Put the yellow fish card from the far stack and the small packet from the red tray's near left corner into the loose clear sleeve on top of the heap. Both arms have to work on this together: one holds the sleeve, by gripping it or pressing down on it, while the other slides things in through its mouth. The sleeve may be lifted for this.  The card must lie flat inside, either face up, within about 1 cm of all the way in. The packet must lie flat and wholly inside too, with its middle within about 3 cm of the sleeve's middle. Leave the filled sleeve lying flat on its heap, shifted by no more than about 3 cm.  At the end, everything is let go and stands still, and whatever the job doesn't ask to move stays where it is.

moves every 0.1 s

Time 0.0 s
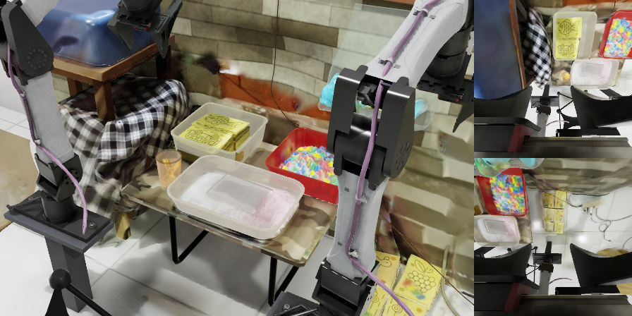C534 R585608448519589541589502454087 L451606518524587543588499452087

R495503503500497500460 L503505504501500500460
R491506506501495499460 L507510508502499500460
R482510512501490498460 L512518515504499499460
R475510516503486497460 L514524520505498499460
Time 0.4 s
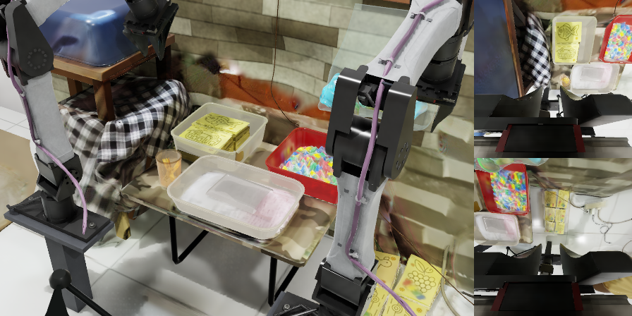C534 R582612451516590541591502460029 L454611522525586545588499453030

R476507513503487497461 L511522517505497500461
R476508513503486497481 L511521517505497500481
R475510515503485497500 L514521520507497499500
R473512516503484497500 L515525521507497499500
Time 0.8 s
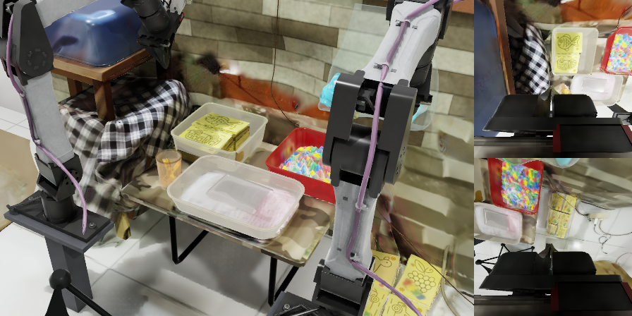C534 R574616456512588545596501472000 L459619529525583550589500454000

R472512516503484497500 L515528521506496500500
R472511516503483497500 L515529522505496501500
R472511516503483497500 L515530523505496501500
R472511516503483497500 L515532523505497501500
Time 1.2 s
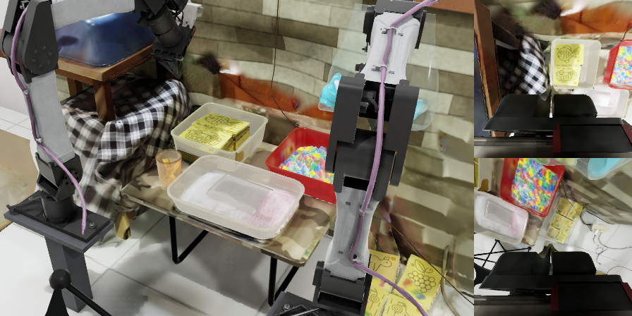C534 R564622463505587548600499492000 L466630538526578556590502456000

R472511516503483497500 L515532522505497501500
R472511516504483497500 L514532521505497502500
R472511516504483497500 L513534520505498503500
R471512515503483497500 L511535520506500504500
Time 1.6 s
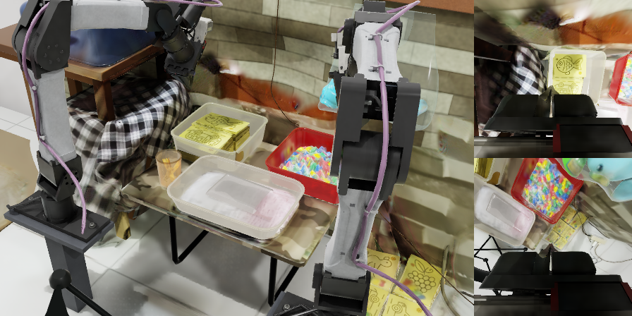C534 R554628469499586551599496510000 L472641545525575562591504458000

R472512516503483497500 L510535520506501505500
R471514518503482498500 L508536519506502506500
R469518521502481498500 L508537519506502507500
R472518519500483498500 L506532515505502507500
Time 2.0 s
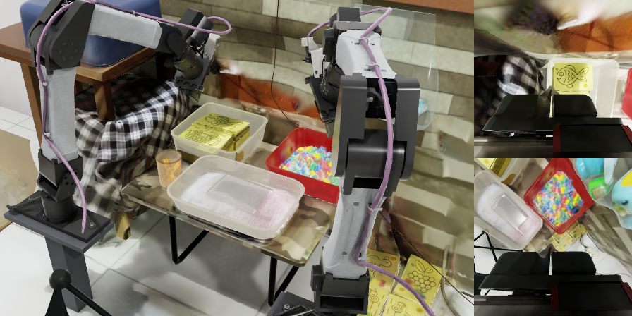C534 R545632475492584553596491528000 L476653552524571566590508458000

R473519522501483499500 L503525511504502506500
R474517527503483500500 L502516508504502505500
R473517528502483501500 L502511507504502504500
R473517530502483501500 L501508505503501504500
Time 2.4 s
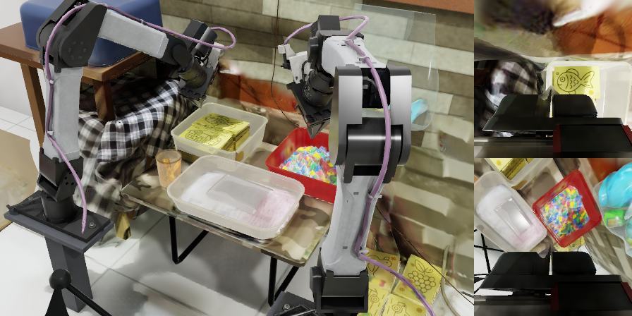C534 R538638484485583553590489542000 L477658555524570567589512456000

R474515534503483502500 L500506502501501504500
R475510538506483502500 L500503502
R480501530506487502500
R479498532507486503500
